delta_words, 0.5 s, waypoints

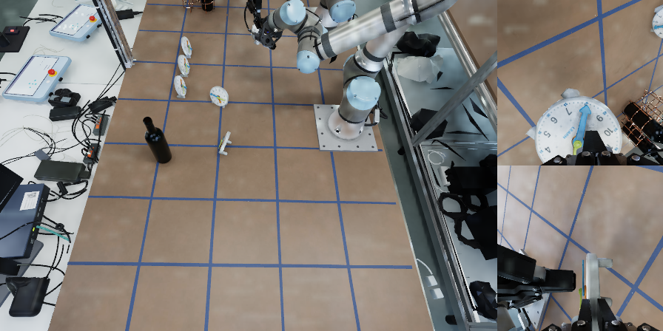R 70 775 1161, 28 72 -63, -32 69 65, 10. L 81 791 1104, -30 70 65, -85 -50 15, 0. Camera 1008, 3 88 48, 100 -4 0

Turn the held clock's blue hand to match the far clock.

R right 0 tipaway 0 close 9 L left 12 up 2 near 6 ccw 1 open 1
